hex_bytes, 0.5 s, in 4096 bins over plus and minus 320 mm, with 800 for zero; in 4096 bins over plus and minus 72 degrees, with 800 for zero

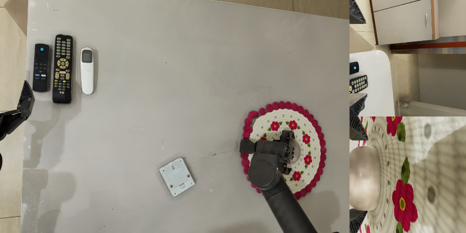R 687 842 -74, 78 62 -12, 16 0 99, 107. L -223 677 139, 12 29 95, 99 0 -13, 108. Camera 853, 27 96 6, 96 -27 0

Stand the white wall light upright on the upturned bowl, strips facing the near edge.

7B77FA7617FC80D7F5000800800800800800800000
